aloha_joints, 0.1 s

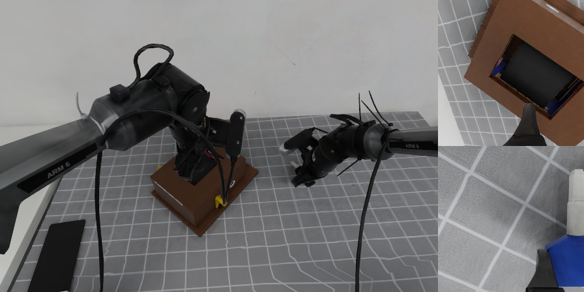R joints 20 113 -63 -14 28 -1, 389 -188 35, 29 -1 -96, 51 -85 16, 39. L joints -39 100 -82 12 63 57, 334 92 206, 33 0 -94, -92 21 -33, 48. Camera 11 38 597, 66 2 -75, 0 -100 -3
[-0.674, 1.739, -1.436, 0.215, 1.095, 0.995, 0.48, 0.346, 1.977, -1.103, -0.245, 0.480, -0.018, 0.40]

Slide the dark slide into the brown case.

[-0.612, 1.690, -1.383, 0.201, 1.137, 0.982, 0.48, 0.436, 1.933, -1.070, -0.347, 0.456, 0.098, 0.00]
